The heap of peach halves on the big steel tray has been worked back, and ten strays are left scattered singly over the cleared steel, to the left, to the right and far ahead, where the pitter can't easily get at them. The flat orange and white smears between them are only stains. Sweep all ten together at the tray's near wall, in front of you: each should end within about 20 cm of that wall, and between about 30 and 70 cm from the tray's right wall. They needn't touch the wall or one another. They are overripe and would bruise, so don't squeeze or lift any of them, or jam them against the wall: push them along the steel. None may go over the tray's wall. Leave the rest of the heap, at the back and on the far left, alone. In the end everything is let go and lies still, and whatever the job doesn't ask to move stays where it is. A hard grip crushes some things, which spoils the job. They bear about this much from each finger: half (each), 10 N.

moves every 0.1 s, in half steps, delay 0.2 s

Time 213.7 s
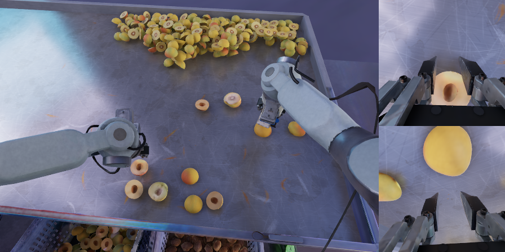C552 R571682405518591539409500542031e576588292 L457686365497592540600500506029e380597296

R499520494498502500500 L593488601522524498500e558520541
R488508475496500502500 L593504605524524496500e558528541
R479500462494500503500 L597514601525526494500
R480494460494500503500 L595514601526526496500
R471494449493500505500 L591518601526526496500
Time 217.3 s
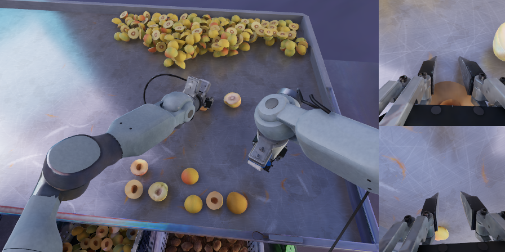C552 R560676358519595525419501559031e595574272 L519690436539559571588500452029e437617315

R606508598511526491500 L476492428477500512500
R606508596511526489500 L466490415473498514500
R606508594509524489500 L467486403475500512500
R602508592509522491500 L463486400477500512500e449442491
R589504578507518493500 L461492396477500510500e451438489
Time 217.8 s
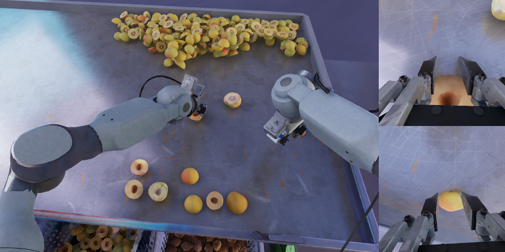C552 R586679384533590528436501577031e588581282 L509689419529577557589500455029e425607315

R573504563505514494500 L457492398481502510500
R546502542504510496500 L451498397485500511500
R532500527504506496500 L455498395487500509500
R513498513 L462498392489502505500e450442475
R503498506 L458498394492500503500e450436471
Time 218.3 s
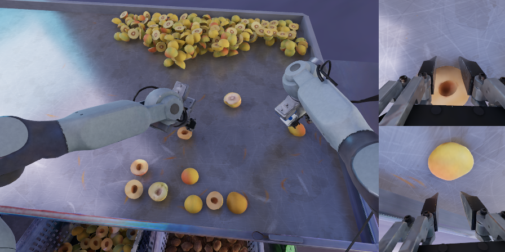C552 R603680399541587527445500584031e578592292 L498688394521588543590499457029e411596311

L451498395493500505500
L452500393493500505500
L461500404
L469500417
L477500442500500500500e472478479
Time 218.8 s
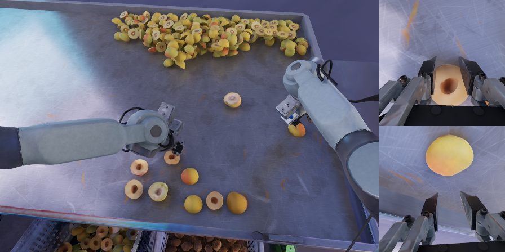C552 R604680400542587527446500584031e577593293 L488688371518591537591499459029e399586305

L486500461e485480485
L492498481
L495500491
hold
hold
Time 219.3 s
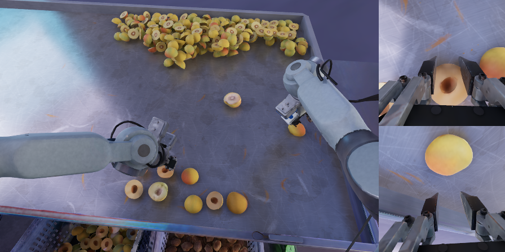C552 R604680400542587527446500584031e577593293 L483688359518591537591499458029e392583301

hold
R506510505 L503492510
R509520509500498500500 L508486521
R517532512498492500500 L515456534504504498500
R521538514498488500500 L519428536509508495500
R514536505500494502500 L477412514519516490508
R500530498498498504500 L431414488523522486508e380480407
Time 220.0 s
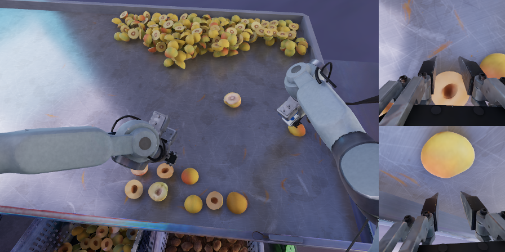C552 R606684402541587529442500581031e576596294 L484684362518591537590500457029e390582299

R483516486495500508500 L402438455522524484521e353502374
R470504479493502511500 L397454444521528486517
R459496470491502513500 L401468443515526485523
R451494467491500515500 L414468450513524485515
R432496456486500519500 L421468459513522485520e424574363
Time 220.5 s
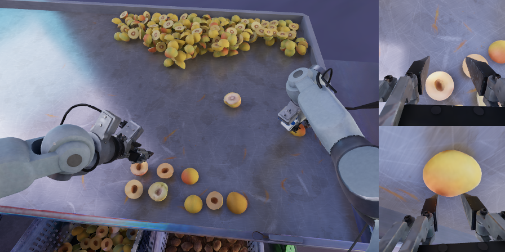C552 R604690400536590526440500580031e577598294 L467667359536580549580501440049e365582277

R416496448486502521500 L421468461511520487514e446586369
R405494445488502519500 L417466462511522487521
R403494441488500517500 L415462466511522485515
R399496439491500513500 L403460467509522485523
R401496437491500511500 L395454466509522485516
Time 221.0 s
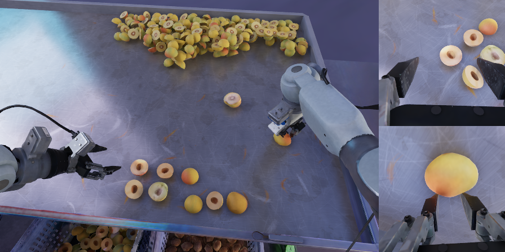C552 R585689387521597515442500582031e581593291 L444659346557568546563500422081e346607240

R400498435493500509500 L384448467507522487511
R401496437495500508500 L379448463507522489500
R400496435495500506500 L390456470505518490500
R400498435495500506500e493464493 L406464475503512492500e500490482
R400498435e486462495 L433474486502506496500e497482490
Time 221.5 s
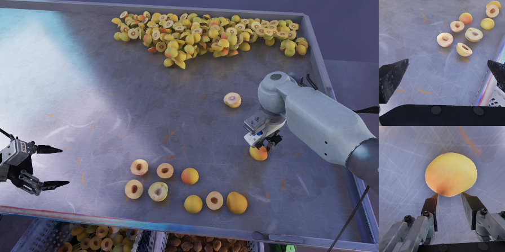C552 R561689372513599509444500583031e584587287 L418648335574558534542499409100e347626223

R406496435 L455486492502504500500
R402498433498500500500 L480494494
R400498435 L492496499
R411498444
R424496451500500502500 Le496482496
